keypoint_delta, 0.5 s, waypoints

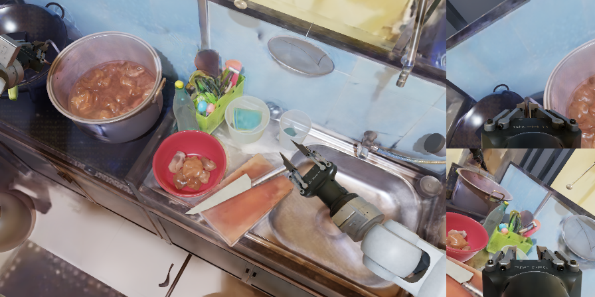R 146 745 363, -50 27 82, 64 -52 56, 35. L -471 758 677, 6 54 84, 80 48 -36, 8. Camera 1007, 0 90 44, 100 0 0

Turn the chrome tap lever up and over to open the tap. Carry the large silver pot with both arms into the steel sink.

R454498530477506473451476479 L499500535536498492553506493
